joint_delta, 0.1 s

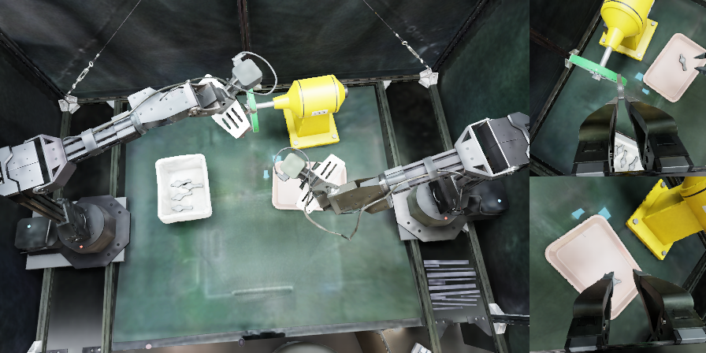R joints 8 -5 30 -40 66 63, 85 -139 135, 55 11 -82, 69 -62 38, 24. L joints 18 6 -11 12 66 -15, 207 26 280, 33 -40 -85, -83 -55 -6, 8. Camera -221 -6 1044, 32 -1 -95, -7 -100 -1

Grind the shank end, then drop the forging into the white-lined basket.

R463483507577474542501 L443565408630600388492
